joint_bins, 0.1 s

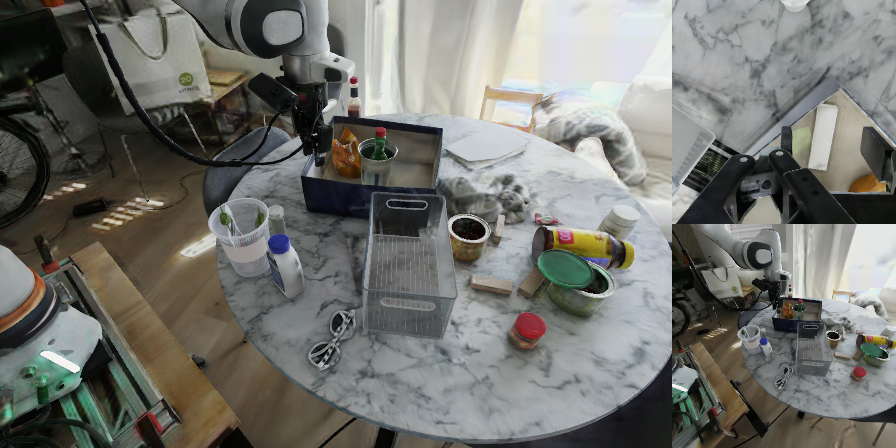R joints -13 14 6 -117 -4 129 11, 570 -77 169, -6 -2 -100, 28 96 -4, 55. Camera 154 -572 571, 50 53 -69, 69 -72 -5

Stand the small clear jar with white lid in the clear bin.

127 123 128 121 130 127 121 178
